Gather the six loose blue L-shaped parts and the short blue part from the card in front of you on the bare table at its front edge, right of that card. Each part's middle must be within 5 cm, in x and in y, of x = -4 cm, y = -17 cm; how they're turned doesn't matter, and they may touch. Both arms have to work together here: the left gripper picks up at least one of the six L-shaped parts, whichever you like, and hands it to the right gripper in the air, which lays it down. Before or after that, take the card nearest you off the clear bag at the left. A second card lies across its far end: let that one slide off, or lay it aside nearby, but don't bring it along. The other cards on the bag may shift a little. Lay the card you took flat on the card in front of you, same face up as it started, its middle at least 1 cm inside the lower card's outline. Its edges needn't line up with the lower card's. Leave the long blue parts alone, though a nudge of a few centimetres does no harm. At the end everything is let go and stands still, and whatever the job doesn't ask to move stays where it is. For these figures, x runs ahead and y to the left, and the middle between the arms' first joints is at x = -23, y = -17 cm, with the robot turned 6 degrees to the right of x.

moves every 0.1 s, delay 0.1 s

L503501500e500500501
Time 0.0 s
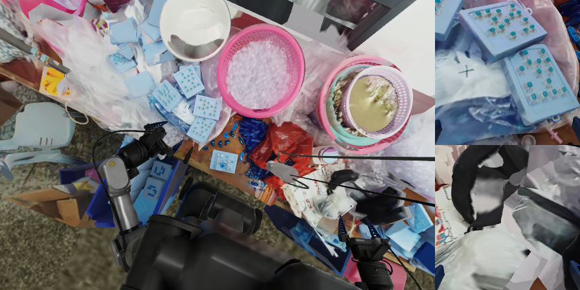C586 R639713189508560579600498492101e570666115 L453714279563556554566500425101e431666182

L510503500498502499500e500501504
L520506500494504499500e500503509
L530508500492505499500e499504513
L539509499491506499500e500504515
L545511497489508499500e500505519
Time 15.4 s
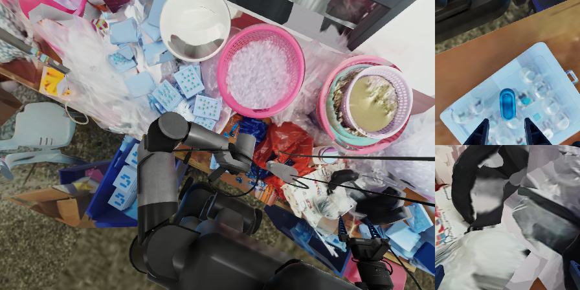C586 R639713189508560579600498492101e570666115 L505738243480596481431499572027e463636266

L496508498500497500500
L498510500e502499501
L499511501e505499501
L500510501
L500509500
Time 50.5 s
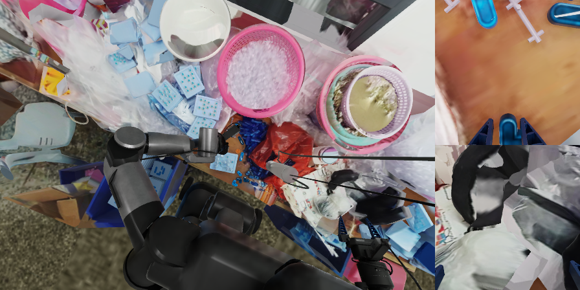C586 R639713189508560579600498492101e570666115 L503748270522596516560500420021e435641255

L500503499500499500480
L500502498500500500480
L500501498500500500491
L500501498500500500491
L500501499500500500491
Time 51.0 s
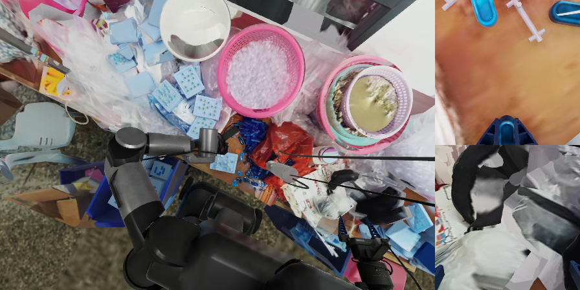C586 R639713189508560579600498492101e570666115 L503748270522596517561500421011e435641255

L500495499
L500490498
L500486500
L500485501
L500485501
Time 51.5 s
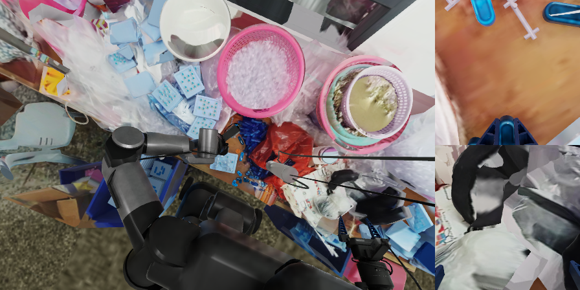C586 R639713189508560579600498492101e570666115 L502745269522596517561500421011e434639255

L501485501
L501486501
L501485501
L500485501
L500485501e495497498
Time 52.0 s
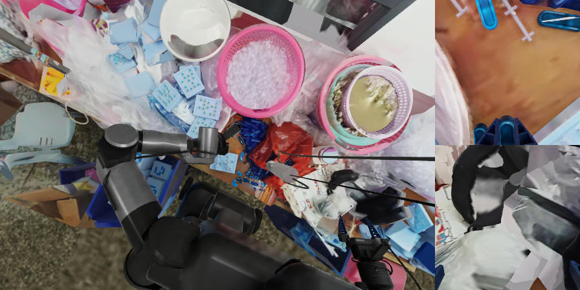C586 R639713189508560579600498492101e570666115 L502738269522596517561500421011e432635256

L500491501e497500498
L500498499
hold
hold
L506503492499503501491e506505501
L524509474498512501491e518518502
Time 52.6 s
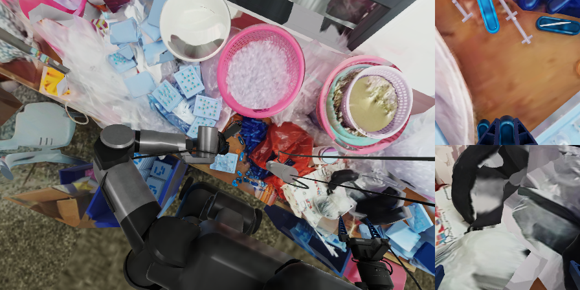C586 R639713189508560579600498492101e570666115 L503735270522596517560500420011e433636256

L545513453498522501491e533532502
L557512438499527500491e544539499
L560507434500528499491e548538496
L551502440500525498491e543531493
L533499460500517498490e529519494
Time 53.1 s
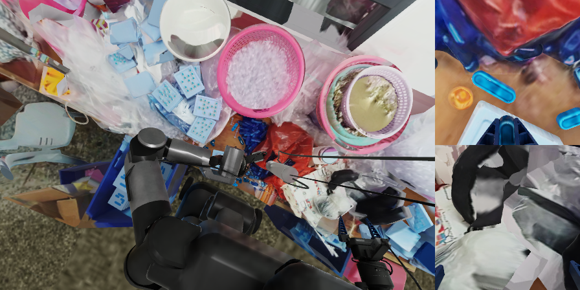C586 R639713189508560579600498492101e570666115 L526740244525597506525500403011e448650255

L513499484501507500491e513508497
L503500497
hold
hold
hold
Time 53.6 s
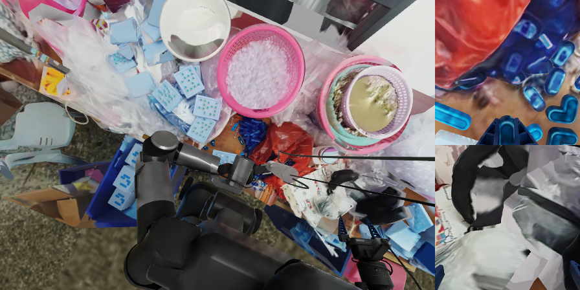C586 R639713189508560579600498492101e570666115 L531739237526596504514500401011e455654254

L500506499
L500511500
L500514499
L500514499
L500513499
L500512499
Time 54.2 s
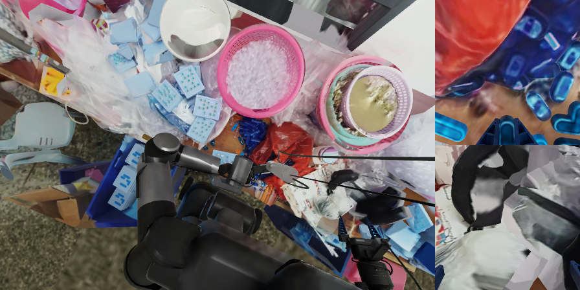C586 R639713189508560579600498492101e570666115 L531745238526596504515501401011e455656252

L500509499
L500507499
L500504499
L500503499
L500501499499500500514
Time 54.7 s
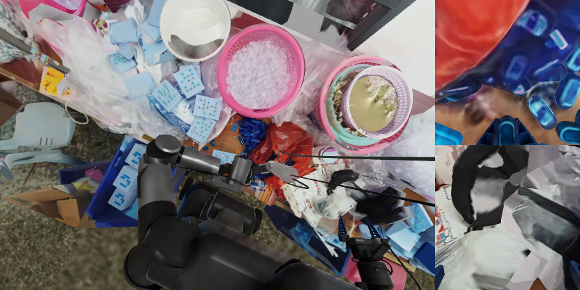C586 R639713189508560579600498492101e570666115 L531748238526596504515501401011e456657251

L500501499499500500511
L500500500500500500508
hold
hold
hold
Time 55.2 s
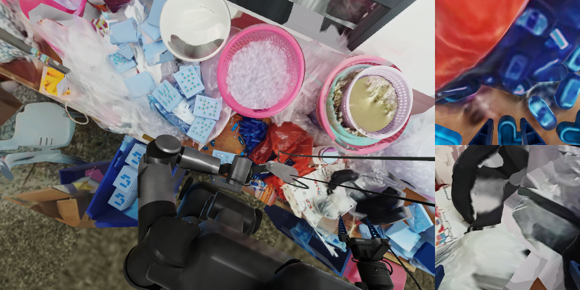C586 R639713189508560579600498492101e570666115 L531749237526596504514500401021e456657251

L500494499
L500489500
L501486502
L501485502
L501485501
L500486501
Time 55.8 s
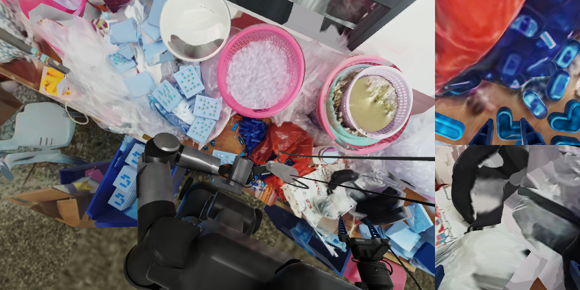C586 R639713189508560579600498492101e570666115 L531743237526596504514500401021e455656253

L500486502
L500485502
L501485502
L501485502e501488510
L500491502e501490508
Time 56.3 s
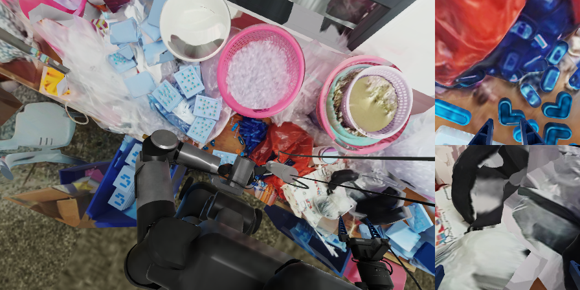C586 R639713189508560579600498492101e570666115 L531736237526596504515500401021e455653255

L499497501
hold
hold
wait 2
L495502504500501501500e496498501
L481506512500504504500e489493502
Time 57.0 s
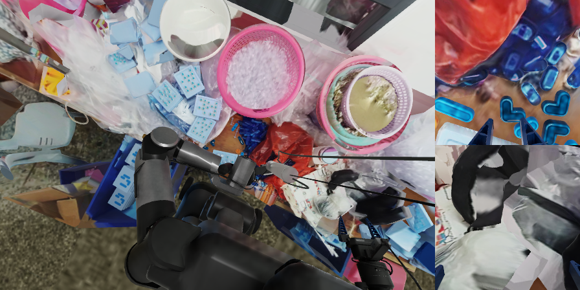C586 R639713189508560579600498492101e570666115 L531735237526596504514500401021e454650257

L462510523501507507500e479486504
L447512532501508510500e472480505
L436511535501510512500e468476504
L432507536500510511500e467473502
L433502533499508510500e468472500
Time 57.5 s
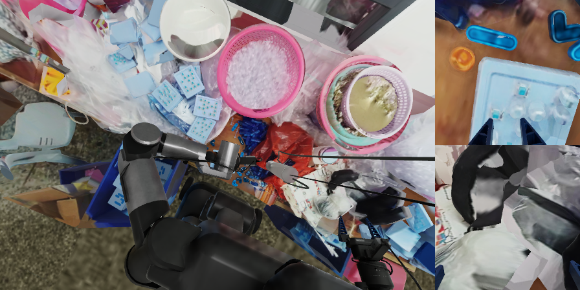C586 R639713189508560579600498492101e570666115 L508739250512599502497502400021e444642258

L440499529499507508500e472474498
L454498522499505506500e479479497
L471498513500502504500e488487498
L489499505e495495499
L498500501
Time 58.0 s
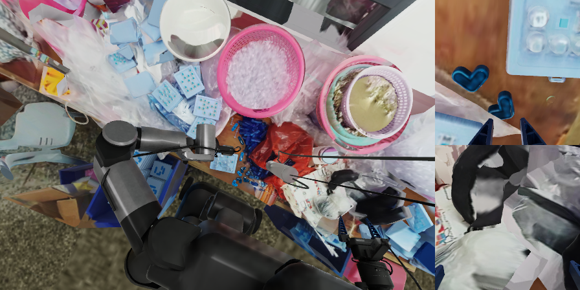C586 R639713189508560579600498492101e570666115 L485739261501600500487500401021e433632258

hold
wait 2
L501506499
L501511499500499500500
L501514498
L500515498500498500500
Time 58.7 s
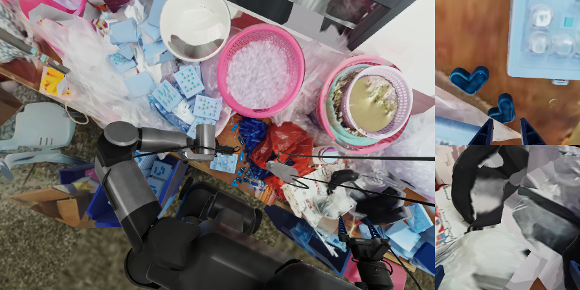C586 R639713189508560579600498492101e570666115 L484741261501600500488500401021e433633257

L500514498
L500513499
L500511499
L500509499
L499506499
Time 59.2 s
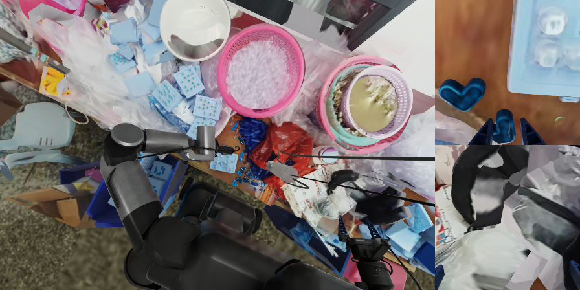C586 R639713189508560579600498492101e570666115 L485747261501600500490500401021e435637256

L499505500
L499503500500501500480
L500501500499501500480
L500501499500500500490
L500501500500500500490
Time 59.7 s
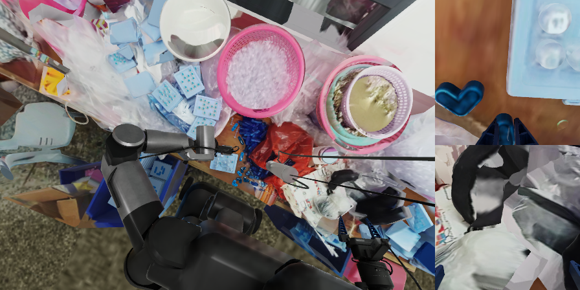C586 R639713189508560579600498492101e570666115 L484749261501600500489500401011e435638256

L500501499500501500490
L502499497
L505498494
L507499492
L507500493
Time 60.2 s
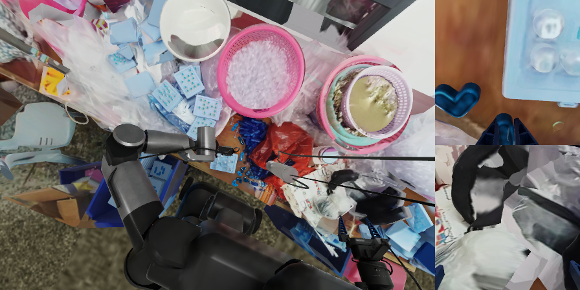C586 R639713189508560579600498492101e570666115 L485748260501600500489500401011e435638256

L504495496
L502489498
L500486500
L501485501
L501485501
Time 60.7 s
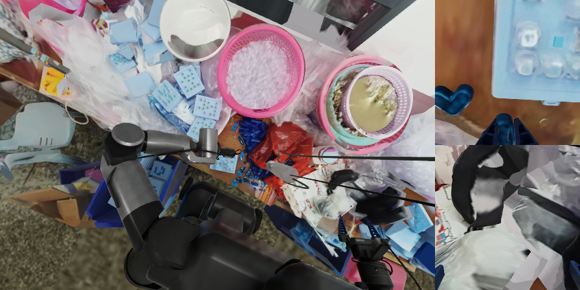C586 R639713189508560579600498492101e570666115 L486744258501600499489500401011e435637257

L501485502
L500486502
L501486501
L501485501
L501485501
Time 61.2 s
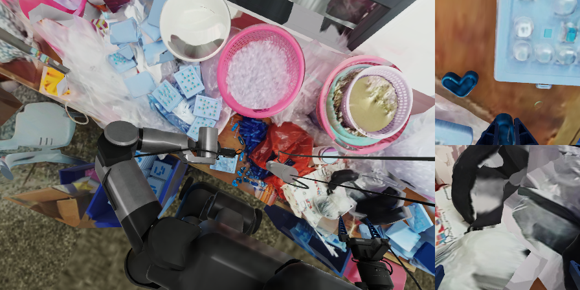C586 R639713189508560579600498492101e570666115 L486737258501600499489499401011e433632258

L501485502
L501485501
L501491502
L500497501
hold
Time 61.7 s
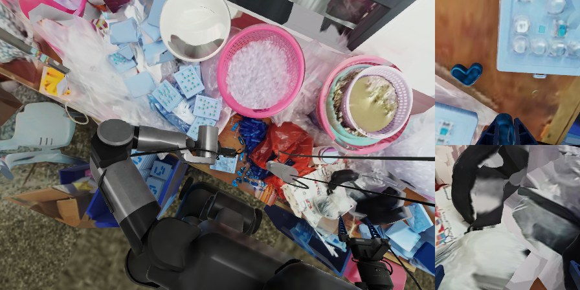C586 R639713189508560579600498492101e570666115 L487732258501600500489500401011e433630258

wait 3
L507502495499502499490e504504501
L523509481498509497490e513515502
L544516461496518495490e527530503
L559518441494526493490e538540501
L567516429493529490490e545543497
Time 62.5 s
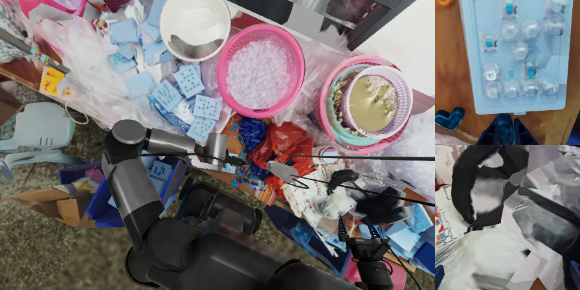C586 R639713189508560579600498492101e570666115 L499736248506600495471497404011e439637259

L566510423494529489490e548541492
L559504426495527489490e546535489
L547499438497522490490e538527488
L528498461498513494490e524516491
L510499483499506498490e510507496
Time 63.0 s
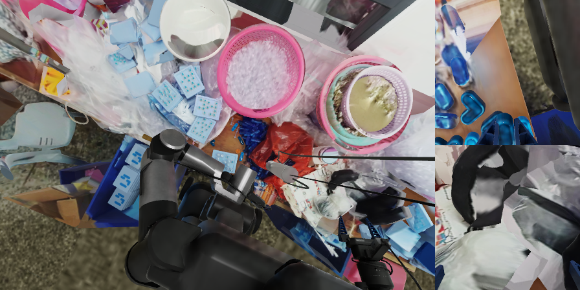C586 R639713189508560579600498492101e570666115 L528738215519597482433500426011e460654255

L501501496
hold
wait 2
L500506499
L500511500
L500514500
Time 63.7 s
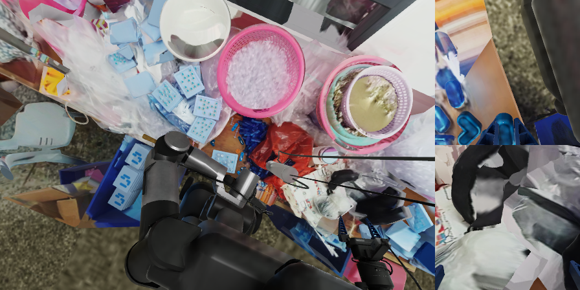C586 R639713189508560579600498492101e570666115 L529740213519596481430500428011e462656254

L500514499
L500512499
L500511499
L500509499
L500507499
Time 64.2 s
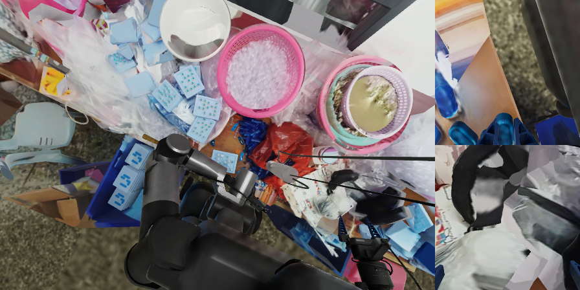C586 R639713189508560579600498492101e570666115 L529746213519596481430500428011e462657252

L500504499
L500503499
L500501499500500500514
L500500499500500500511
L500500499500500500508
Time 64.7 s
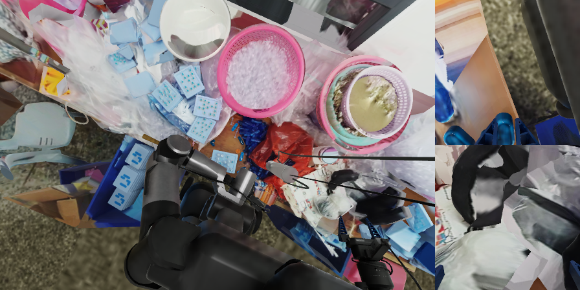C586 R639713189508560579600498492101e570666115 L529747213519596481430500428017e462658251

hold
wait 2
L500495500
L500489500
L501486502
L501485503
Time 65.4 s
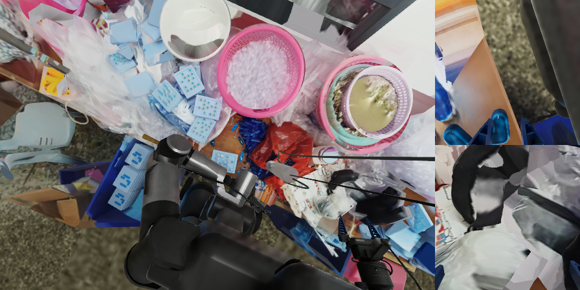C586 R639713189508560579600498492101e570666115 L529745212519596481430500429021e462658252

L501485502
L501486502
L501486503
L501485503e503488510
L501485502e504487511
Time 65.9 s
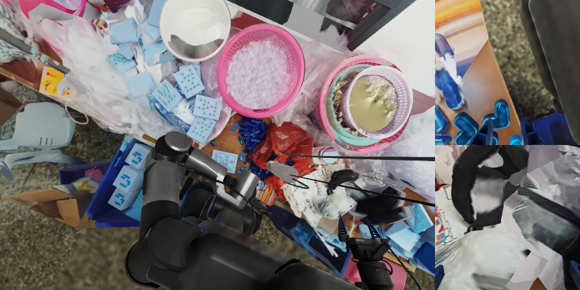C586 R639713189508560579600498492101e570666115 L529738212519596481430499428021e462655254

L500486502
L499492502
L500497502
L500499502
L500499502
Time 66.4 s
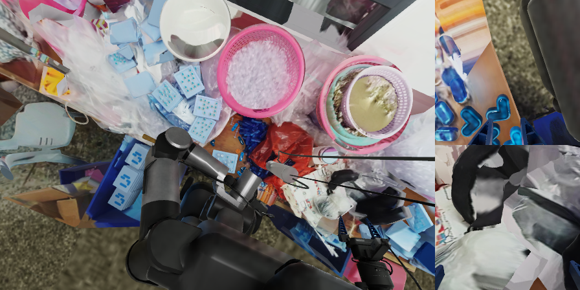C586 R639713189508560579600498492101e570666115 L529734212519596481430500429021e463652257

L500500502
L501500502
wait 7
L498500502e498499500
L494503507500501501500e494497501
L488506514499502503500e490495503
L482509522499502504500e485493504
L478510529499502504500e480490504
